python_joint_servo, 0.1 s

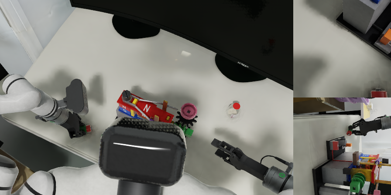R joints -31 107 -75 -94 -76 -88 -13, 209 -185 166, 49 78 -38, 15 35 92, 53. L joints -21 -74 133 95 111 57 -143, 263 234 18, 7 -25 -97, -95 -31 1, 22. Camera -44 -20 981, 42 5 -91, 13 -99 0
right.servo_j([-0.543, 1.869, -1.314, -1.646, -1.323, -1.535, -0.222])
right.gripper.move(0.053)
left.servo_j([-0.365, -1.298, 2.321, 1.666, 1.945, 0.992, -2.498])
left.gripper.move(0.022)

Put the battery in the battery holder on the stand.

left.servo_j([-0.369, -1.281, 2.316, 1.688, 1.936, 1.003, -2.510])
left.gripper.move(0.000)
